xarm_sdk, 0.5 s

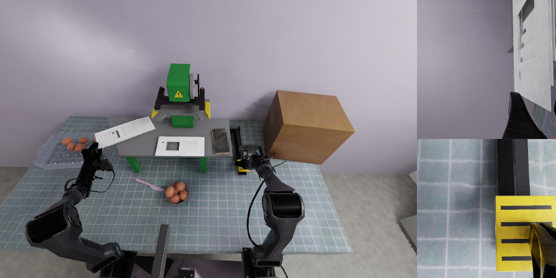R 416 -288 86, 47 1 -88, 2 -100 -1, 0. L 426 443 203, 100 9 -1, -1 0 -100, 33. Camera -69 -65 893, 63 -2 -78, 0 -100 3
right.set_servo_cartesian([416.2, -287.8, 85.6, -179.6, -28.1, 0.7])
right.set_gripper_position(0)
left.set_servo_cartesian([425.7, 443.4, 203.0, -90.5, 0.3, -84.8])
left.set_gripper_position(282)

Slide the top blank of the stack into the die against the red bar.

right.set_servo_cartesian([416.2, -287.6, 85.4, -179.6, -28.1, 0.7])
left.set_servo_cartesian([425.8, 443.8, 204.1, -90.4, 0.3, -84.7])
left.set_gripper_position(0)
